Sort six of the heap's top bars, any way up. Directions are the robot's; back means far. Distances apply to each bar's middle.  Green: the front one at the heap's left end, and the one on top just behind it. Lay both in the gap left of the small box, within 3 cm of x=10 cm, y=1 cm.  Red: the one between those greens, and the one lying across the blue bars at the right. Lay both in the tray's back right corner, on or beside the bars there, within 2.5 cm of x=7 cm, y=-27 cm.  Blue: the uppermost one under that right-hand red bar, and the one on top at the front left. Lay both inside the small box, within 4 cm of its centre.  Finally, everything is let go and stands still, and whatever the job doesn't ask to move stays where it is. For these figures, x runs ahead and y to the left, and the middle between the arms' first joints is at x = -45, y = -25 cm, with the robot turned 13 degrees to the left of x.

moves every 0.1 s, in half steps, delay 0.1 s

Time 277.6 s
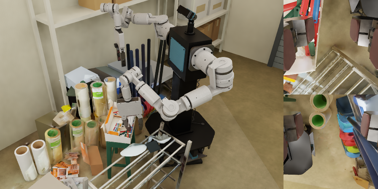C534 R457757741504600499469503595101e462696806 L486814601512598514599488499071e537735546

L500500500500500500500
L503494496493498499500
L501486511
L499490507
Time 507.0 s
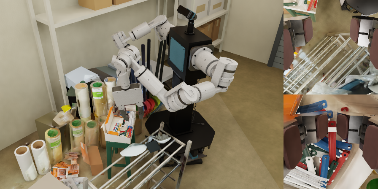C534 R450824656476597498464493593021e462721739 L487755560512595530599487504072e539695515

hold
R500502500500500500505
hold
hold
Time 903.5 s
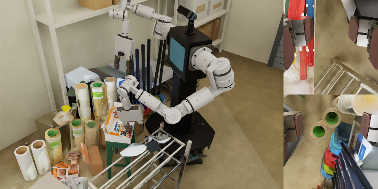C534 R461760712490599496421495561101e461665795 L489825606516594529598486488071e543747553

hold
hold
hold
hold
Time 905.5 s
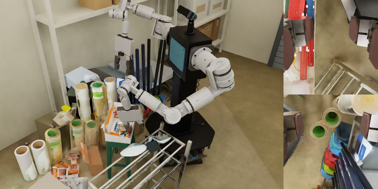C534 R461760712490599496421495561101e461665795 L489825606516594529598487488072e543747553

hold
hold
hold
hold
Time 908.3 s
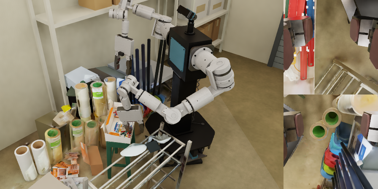C534 R461760712490599496421495561101e461665795 L489825606516594529598487488073e543747553

hold
hold
hold
hold
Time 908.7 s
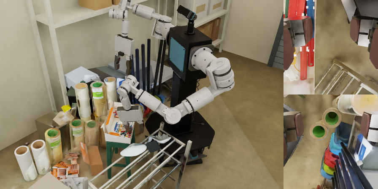C534 R461760712490599496421495561101e461665795 L489825606516594529598487488072e543747553

hold
hold
hold
hold
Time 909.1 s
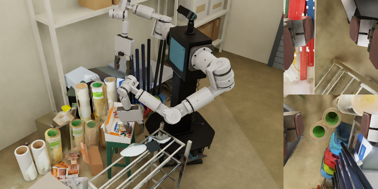C534 R461760712490599496421495561101e461665795 L489825606516594529598487488070e543747553

hold
L498502501
hold
L497500499
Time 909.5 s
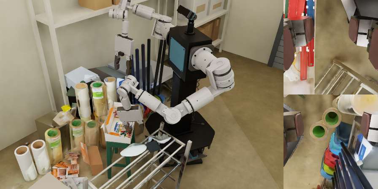C534 R461760712490599496421495561101e461665795 L489825606516594529598486488071e543747554

hold
hold
hold
hold
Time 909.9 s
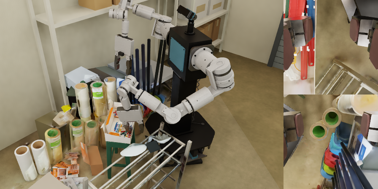C534 R461760712490599496421495561101e461665795 L488825605516594529598486488073e543747554

hold
hold
hold
hold
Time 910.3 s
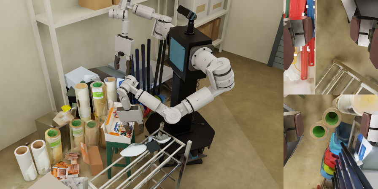C534 R461760712490599496421495561101e461665795 L488825605516594529598486488071e542747554

hold
hold
hold
hold
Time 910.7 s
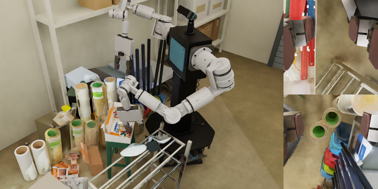C534 R461760712490599496421495561101e461665795 L488825605516594529598486488070e542747554

hold
hold
hold
hold
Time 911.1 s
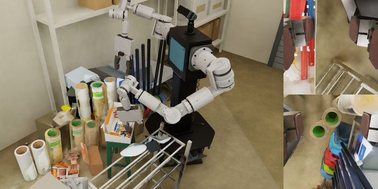C534 R461760712490599496421495561101e461665795 L488825605516594529598486488072e542747554

hold
hold
hold
hold
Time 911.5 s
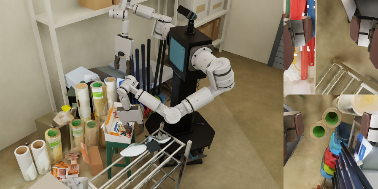C534 R461760712490599496421495561101e461665795 L488825605516594529598486488072e542747554

hold
hold
hold
hold
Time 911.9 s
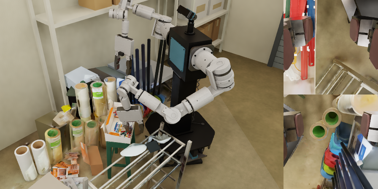C534 R461760712490599496421495561101e461665795 L488825605516594529598486488071e542747554

hold
hold
hold
hold
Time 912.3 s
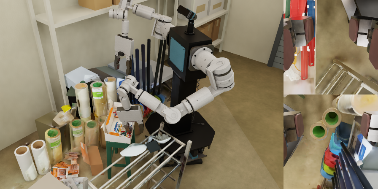C534 R461760712490599496421495561101e461665795 L488825605516594529598486488070e542747554

hold
hold
hold
hold
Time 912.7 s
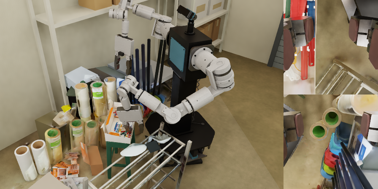C534 R461760712490599496421495561101e461665795 L488825605516594529598486488071e542747554

hold
hold
hold
hold
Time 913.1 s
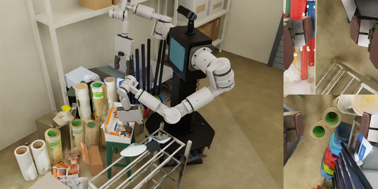C534 R461760712490599496421495561101e461665795 L488825605516594529598486488072e542747554

hold
hold
hold
hold
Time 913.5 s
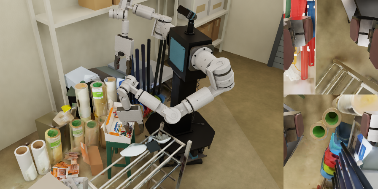C534 R461760712490599496421495561101e461665795 L488825605516594529598486488071e542747554

hold
hold
hold
hold
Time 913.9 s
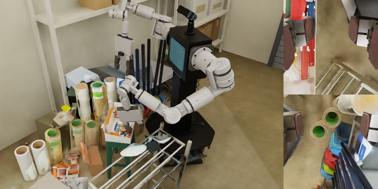C534 R461760712490599496421495561101e461665795 L488825605516594529598486488071e542747554

hold
hold
hold
hold
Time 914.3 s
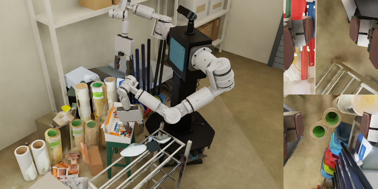C534 R461760712490599496421495561101e461665795 L488825605516594529598486488072e542747554

hold
hold
hold
hold
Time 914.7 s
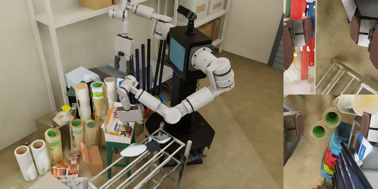C534 R461760712490599496421495561101e461665795 L488825605516594529598486488073e542747554

hold
hold
hold
hold
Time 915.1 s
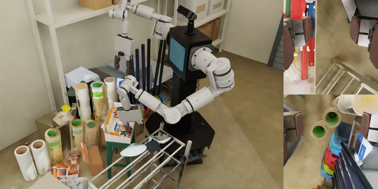C534 R461760712490599496421495561101e461665795 L488825605516594529598486488071e542747554

hold
hold
hold
hold
